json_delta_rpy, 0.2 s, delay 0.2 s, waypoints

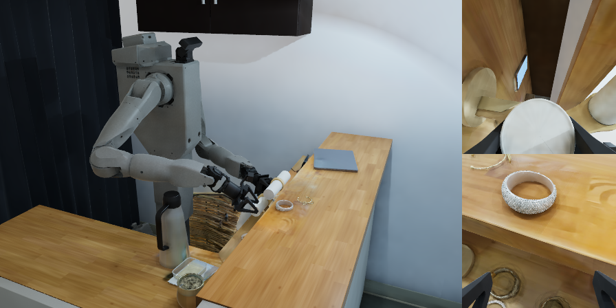R 615 -445 212, 80 21 -56, 26 -96 1, 89. L 592 -111 116, 76 -64 -13, 16 -1 99, 49. Base. Head 0 40. Camera 1034 -1834 960, -33 88 -34, 94 35 0

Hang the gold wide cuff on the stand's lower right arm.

{"right": {"position": {"x": -45.5, "y": -24.6, "z": -67.3}, "grip": 1.00}, "left": {"position": {"x": -0.3, "y": 0.8, "z": 0.0}, "rotation": {"roll": 0.2, "pitch": 0.1, "yaw": -0.1}, "grip": 0.50}, "base": {"forward": -0.1, "left": 0.0, "turn_left": 0.0}}
